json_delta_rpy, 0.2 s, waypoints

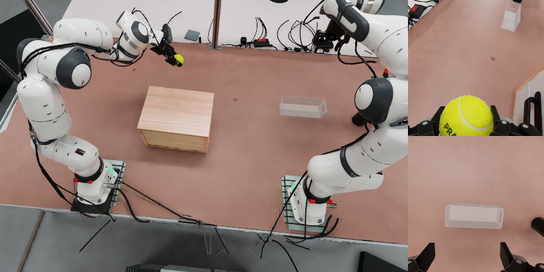R 572 -522 404, -5 -7 -100, 8 -99 7, 89. L 595 176 245, 7 -67 -74, -95 -27 16, 65. Camera -296 -14 1166, 44 2 -90, 8 -100 2

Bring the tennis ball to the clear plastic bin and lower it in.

{"left": {"position": {"x": -16.2, "y": -111.0, "z": 62.7}, "rotation": {"roll": -13.1, "pitch": -6.3, "yaw": -5.3}, "grip": 0.29}}
